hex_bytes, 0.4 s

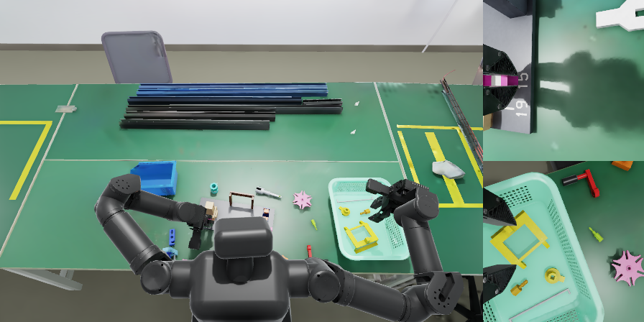R 541 1133 471, -16 98 6, 36 0 93, 51. L -170 1342 500, 7 97 25, -99 3 17, 14. Camera 1384, 0 84 54, 100 1 0

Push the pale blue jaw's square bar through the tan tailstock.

8008008008008008008947E97FC8028078017F5B10
